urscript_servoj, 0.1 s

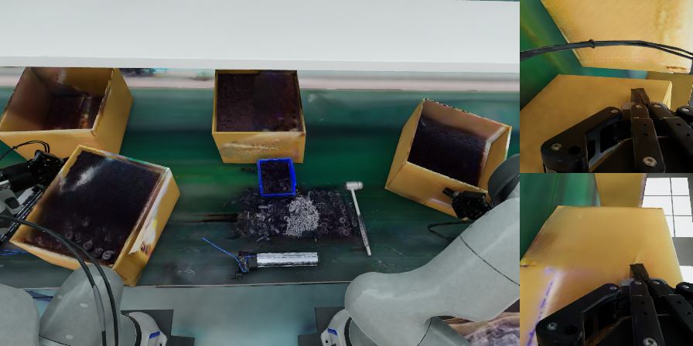R joints -43 43 -29 -114 80 72 -67, 393 -639 123, 75 66 -12, 10 7 99, 0. L joints 72 18 -26 -133 -74 124 -126, 487 549 148, 70 -52 -49, 39 -29 87, 0. Camera -8 -11 942, 50 -4 -87, -2 -100 3
servoj([-0.7524, 0.7485, -0.5122, -1.9941, 1.3962, 1.2575, -1.1667]) # right
rq_move(255) # right
servoj([1.2644, 0.3057, -0.4609, -2.3180, -1.2963, 2.1714, -2.2034]) # left
rq_move(255) # left

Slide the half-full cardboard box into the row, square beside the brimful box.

servoj([-0.7438, 0.7491, -0.4993, -1.9678, 1.4276, 1.2692, -1.1373]) # right
rq_move(254) # right
servoj([1.2567, 0.2858, -0.4768, -2.3401, -1.2942, 2.1547, -2.2056]) # left
